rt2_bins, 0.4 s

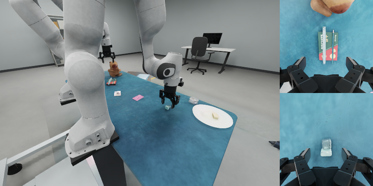R 439 -317 36, 1 -1 -100, 11 -99 1, 66. L 322 358 210, 0 0 -100, 85 -53 0, 85. Camera -63 -669 450, 53 70 -49, 80 -60 0

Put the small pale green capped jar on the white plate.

0 128 128 128 128 128 128 176 128 128 128 128 128 128 0
